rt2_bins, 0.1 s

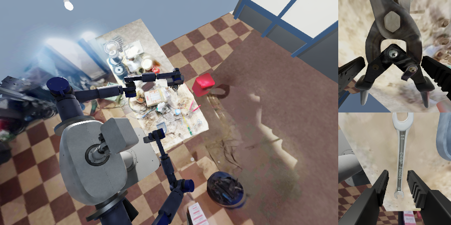R 267 -6 26, -1 0 -100, 97 -26 -1, 26. L 676 337 22, 5 3 -100, -93 36 -3, 82. Camera 337 -114 1144, 13 22 -97, 86 -51 1

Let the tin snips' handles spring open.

0 128 128 128 128 128 128 176 128 128 128 128 128 128 0
